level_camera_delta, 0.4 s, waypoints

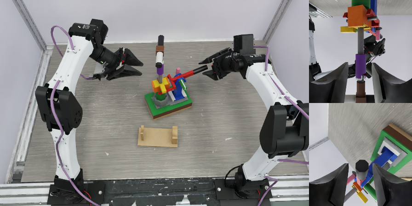R 190 765 613, -40 71 58, 35 70 -62, 39. L -66 704 555, 71 70 -7, 9 0 100, 37. Camera 959, -1 86 51, 100 1 0

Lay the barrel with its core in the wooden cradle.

R509484497501501500501 L535528498498498499499
